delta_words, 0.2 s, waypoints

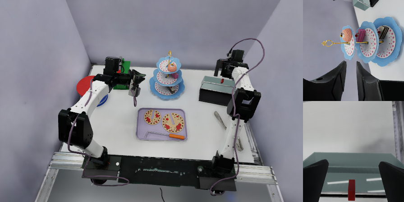R 490 783 748, 15 73 67, 97 1 -23, 92. L -34 629 583, 93 31 20, -22 91 -36, 18. Camera 921, 1 83 56, 100 -1 0

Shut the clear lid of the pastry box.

R right 2 down 6 away 7 tipaway 4 tipright 1 open 1 L right 0 tipaway 0 close 1
